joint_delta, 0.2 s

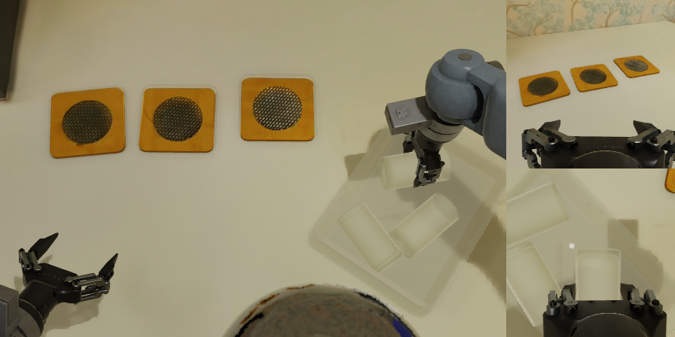R joints 30 49 -84 82 15 -23 -62, 510 -227 57, 0 0 -100, 97 25 0, 62. L joints 109 -81 -72 -137 -15 35 44, 302 315 157, 79 -24 -57, -27 -96 3, 103. Camera 21 34 1128, 40 3 -91, 6 -100 0

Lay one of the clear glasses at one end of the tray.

R539469507538493525485483
